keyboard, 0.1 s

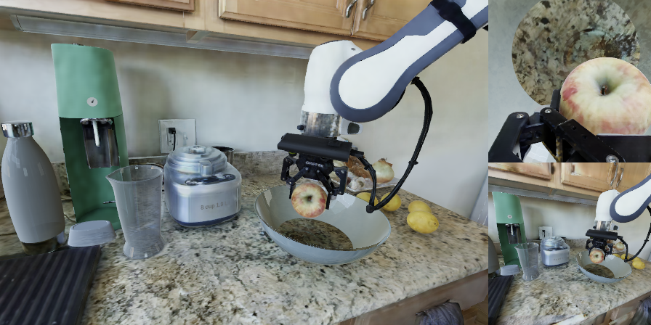R 170 266 518, 1 100 1, -87 0 49, 83. Camera 370, 2 32 95, 100 -5 0

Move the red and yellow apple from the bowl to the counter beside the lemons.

> d17 r10 w6 x40
